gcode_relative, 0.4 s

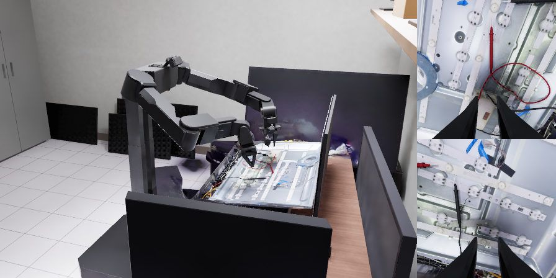R 619 -110 178, 24 4 -97, 28 -96 3, 25. L 662 125 188, 16 -13 -98, -95 -30 -11, 24. Base. Camera 961 -1673 875, -31 89 -34, 94 33 0

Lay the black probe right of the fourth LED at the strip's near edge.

T1 G91 G1 X-0.8 Y2.3 Z1.0 A0.0 B-0.1 C0.4 S25.5
T2 G91 G1 X0.0 Y0.0 Z0.0 A0.0 B0.0 C0.0 S24.7
